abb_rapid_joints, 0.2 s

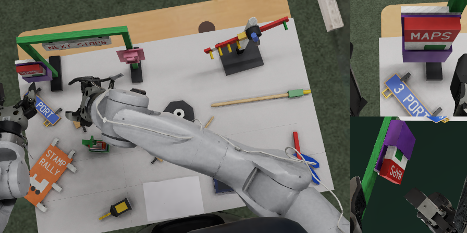R joints -36 -101 30 -64 108 10 -59, 480 210 187, 43 46 -78, -89 37 -27, 77. L joints 68 -28 -46 -98 21 22 -2, 526 356 184, 89 -6 -44, -6 -100 2, 74. Camera 225 27 1186, 17 -3 -99, -17 -98 0
T_ROB_R: MoveAbsJ [-35.6,-101.4,29.8,-63.6,108.0,9.6,-59.5], vmax, fine, tool0;
T_ROB_R: g_MoveTo 77.3;
T_ROB_L: MoveAbsJ [67.6,-27.9,-46.4,-98.1,21.4,21.8,-2.4], vmax, fine, tool0;
T_ROB_L: g_MoveTo 73.6;

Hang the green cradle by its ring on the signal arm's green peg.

T_ROB_R: MoveAbsJ [-37.1,-98.3,31.5,-72.6,112.2,11.3,-66.9], vmax, fine, tool0;
T_ROB_R: g_MoveTo 76.0;
T_ROB_L: MoveAbsJ [68.5,-25.6,-47.6,-95.1,19.6,17.6,-0.8], vmax, fine, tool0;
T_ROB_L: g_MoveTo 74.0;
